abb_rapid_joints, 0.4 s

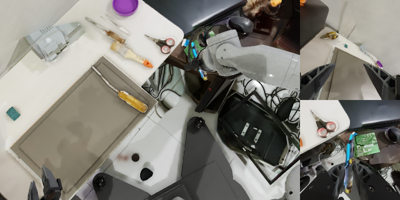R joints -43 -26 23 -105 126 36 -61, 429 -279 149, 30 -5 -95, -12 -99 1, 19. L joints 140 -93 -118 -136 -55 28 -6, 308 311 233, 93 -1 -37, 23 -76 61, 74. Camera 163 42 1068, 24 -12 -96, -44 -90 0
T_ROB_R: MoveAbsJ [-42.8,-26.4,23.1,-104.9,126.1,36.0,-61.0], vmax, fine, tool0;
T_ROB_R: g_MoveTo 18.8;
T_ROB_L: MoveAbsJ [140.4,-92.7,-117.9,-135.7,-54.6,27.8,-5.7], vmax, fine, tool0;
T_ROB_L: g_MoveTo 73.9;

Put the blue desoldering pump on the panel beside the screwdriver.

T_ROB_R: MoveAbsJ [-40.5,-32.1,23.3,-109.2,129.5,36.7,-68.4], vmax, fine, tool0;
T_ROB_R: g_MoveTo 0.0;
T_ROB_L: g_MoveTo 73.5;
